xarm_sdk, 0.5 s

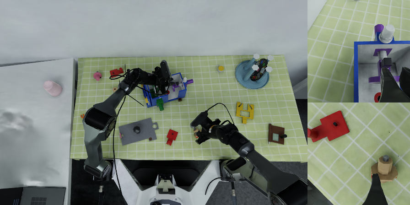R 170 -175 93, 21 23 -95, 70 -72 -2, 43. L 408 -39 132, 18 -72 -67, -97 -25 1, 17. Camera -4 -1 999, 33 5 -94, 0 -100 -6
right.set_servo_cartesian([169.9, -174.6, 92.8, -178.9, -18.2, 43.8])
right.set_gripper_position(363)
left.set_servo_cartesian([408.4, -39.0, 131.8, 179.6, -47.8, -75.0])
left.set_gripper_position(143)

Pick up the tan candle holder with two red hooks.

right.set_servo_cartesian([168.3, -174.4, 84.1, -180.1, -17.2, 44.1])
right.set_gripper_position(370)
left.set_servo_cartesian([408.3, -38.9, 131.7, 179.6, -47.8, -75.1])
left.set_gripper_position(141)
